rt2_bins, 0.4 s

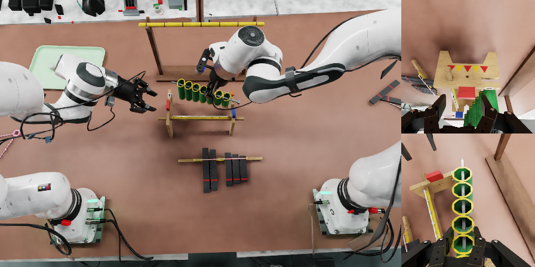R 409 -14 203, 10 32 -94, 93 -37 -3, 39. L 380 205 183, -2 -68 -73, 100 -2 0, 64. Camera -90 16 1039, 36 1 -93, -3 -100 -2

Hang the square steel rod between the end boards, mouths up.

0 128 128 128 128 128 128 255 128 128 128 127 128 127 74
